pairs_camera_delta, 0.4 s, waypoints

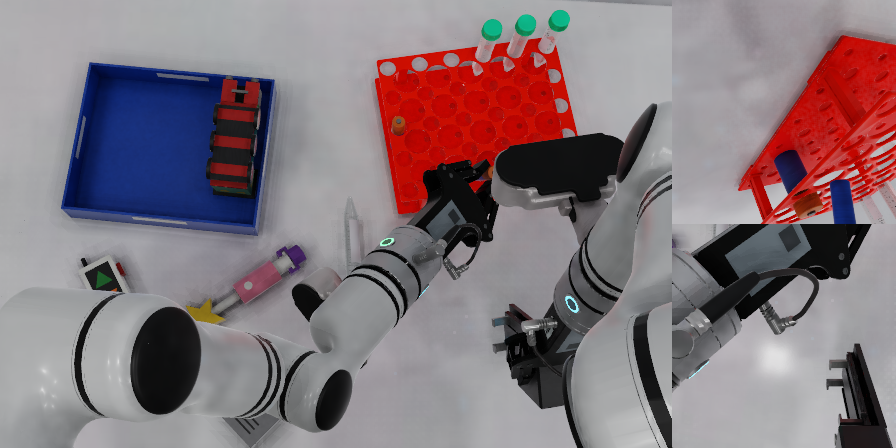R 183 126 752, -3 49 87, 98 -15 11, 31. L 150 -46 866, 56 -52 65, -57 -81 -15, 14. Camera 932, 0 -27 -96

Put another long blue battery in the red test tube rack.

R: position x=-2 y=-1 z=-1 rotation rx=+0.4 ry=-0.4 rz=-0.7 grip=-31 | L: position x=+2 y=+1 z=+3 rotation rx=-0.6 ry=+0.0 rz=-0.8 grip=-14
